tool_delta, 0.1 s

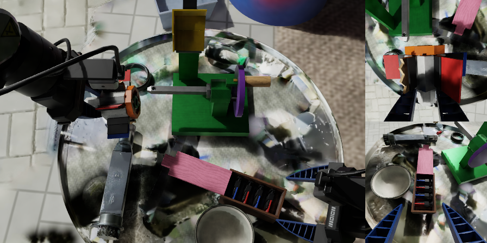R 186 700 161, -69 68 25, 31 -4 95, 74. L -154 671 332, 41 91 7, 1 7 -100, 30. Camera 797, 0 91 41, 100 0 0

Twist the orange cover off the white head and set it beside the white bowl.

R515500503501500496501 L504512499503509499470
